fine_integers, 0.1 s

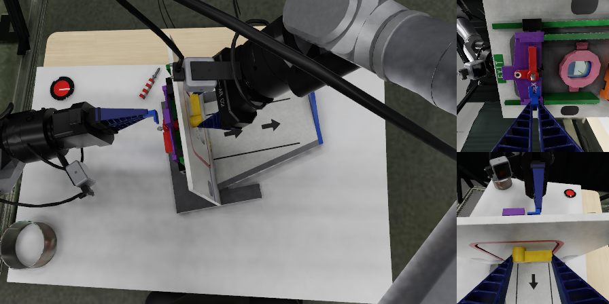R 367 -63 210, -15 74 -65, 98 20 0, 55. L 360 36 203, 14 -99 1, 0 -1 -100, 9. Camera 155 -203 856, 21 13 -97, 3 -99 -13
36680,-6254,21032,-15102,-18420,-6916,5510,35982,3598,20277,-1468,21321,-21618,934

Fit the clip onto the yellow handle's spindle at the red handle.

36653,-6267,21041,-15104,-18439,-6914,1366,35938,2961,20479,-1473,21309,-21463,0
